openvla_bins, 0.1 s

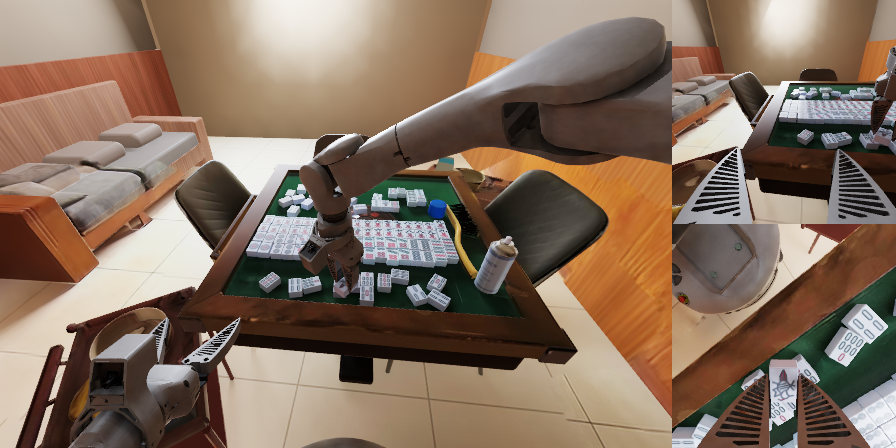R 23 152 703, 12 72 68, -74 -40 55, 34. L -245 186 496, -3 -25 97, 100 1 3, 119. Base. Camera 583, 0 -81 -59

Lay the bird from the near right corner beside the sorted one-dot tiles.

128 128 128 128 128 128 61 128 128 128 128 128 128 252 131 127 130
